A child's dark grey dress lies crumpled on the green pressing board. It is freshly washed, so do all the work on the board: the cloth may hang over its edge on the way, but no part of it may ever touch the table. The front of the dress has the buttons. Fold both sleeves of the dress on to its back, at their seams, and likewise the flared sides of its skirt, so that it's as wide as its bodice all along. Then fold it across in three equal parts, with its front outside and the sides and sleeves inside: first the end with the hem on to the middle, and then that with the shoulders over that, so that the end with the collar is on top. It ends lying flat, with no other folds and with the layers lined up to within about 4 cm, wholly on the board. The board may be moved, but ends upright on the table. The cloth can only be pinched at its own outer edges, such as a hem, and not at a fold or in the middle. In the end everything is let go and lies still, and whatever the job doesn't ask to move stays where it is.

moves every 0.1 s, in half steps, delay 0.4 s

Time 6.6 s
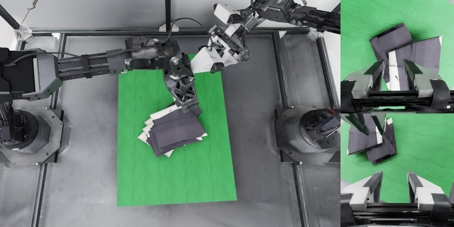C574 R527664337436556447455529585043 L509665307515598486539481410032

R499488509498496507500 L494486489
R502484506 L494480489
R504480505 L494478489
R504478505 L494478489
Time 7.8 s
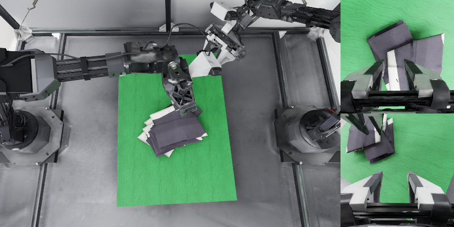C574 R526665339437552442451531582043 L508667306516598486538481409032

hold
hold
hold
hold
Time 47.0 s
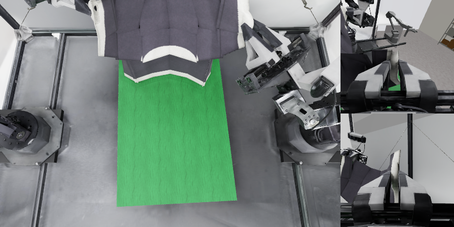C574 R535591324443464574578506563011 L462587325574510433438471427012

R500500504 L503502509
R500498504 L503502509
R500498504 L502502506
hold
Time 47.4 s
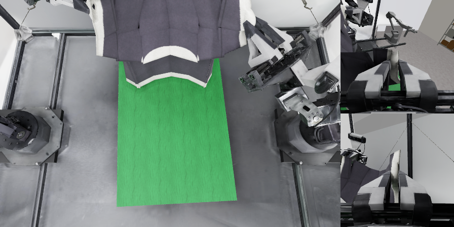C574 R536591325442464573577506564011 L462587326574509433438470427012

hold
hold
hold
hold
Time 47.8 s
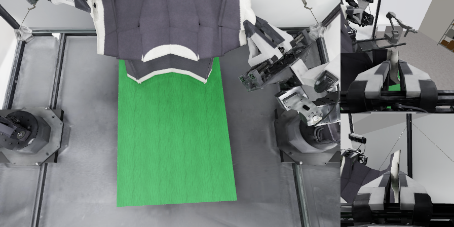C574 R536591326443464573577506563011 L462588327574509433438470427012

hold
hold
hold
hold
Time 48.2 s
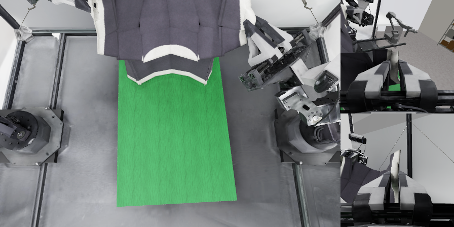C574 R536591326443464573577506563011 L462588327574509433438470427012

hold
hold
hold
hold
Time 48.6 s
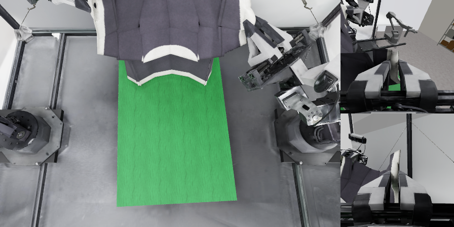C574 R536591326442464573577506563011 L462588327574509433438470427012

hold
hold
hold
hold
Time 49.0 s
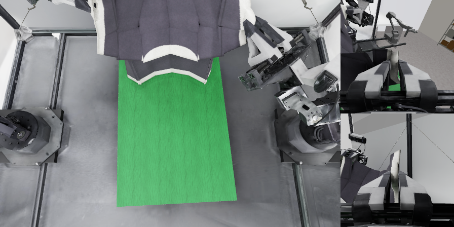C574 R536591326443464573577506563011 L462588327574509433438470427012

hold
hold
hold
hold
hold
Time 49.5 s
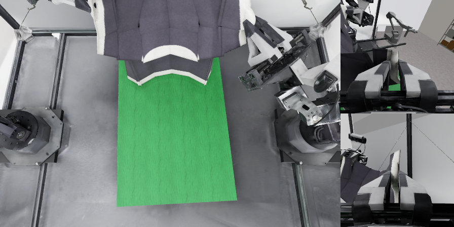C574 R536591326443464573577506563011 L462588327574509433438470427012

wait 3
R500498500499506496490 L500498500497494503490
R498498501498514494490 L499498503493488509490
R498496501494524489490 L496496501488476515490
R497494497491530486490 L494494500485470518490
R497494497488532485490 L492492501484466521490
R497492499486532486490 L494494500482466521490
R499492503484530485490 L492496503480464522490
R499492503484530485490 L494496502480466522490
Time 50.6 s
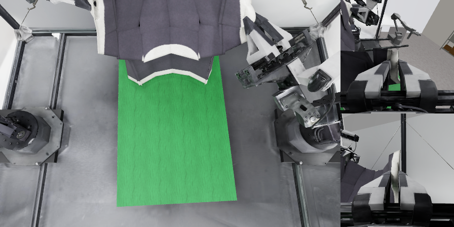C574 R536590327449468580584504554011 L462587327579510439446464424012

R499492503482528485490 L494498507480466520490
R497490503479526489490 L493498509479466518490
R498488505475524490490 L493498511478464516490
R499486509473524491490 L494496513478464516490
